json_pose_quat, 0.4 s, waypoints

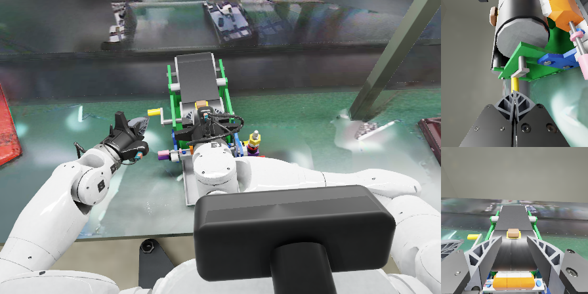R 473 65 240, 92 9 -37, 10 -100 1, 48. L 512 228 176, 85 -42 -33, -37 -3 -93, 0. Camera 11 48 872, 50 -3 -87, -5 -100 0
{"right": {"position": [0.473, 0.065, 0.240], "rotation": [0.024, -0.828, -0.043, -0.559], "gripper": 0.048}, "left": {"position": [0.512, 0.228, 0.176], "rotation": [0.257, -0.497, 0.645, -0.520], "gripper": 0.000}}

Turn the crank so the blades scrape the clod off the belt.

{"right": {"position": [0.473, 0.066, 0.242], "rotation": [0.029, -0.826, -0.038, -0.561], "gripper": 0.049}, "left": {"rotation": [0.256, -0.497, 0.646, -0.520]}}
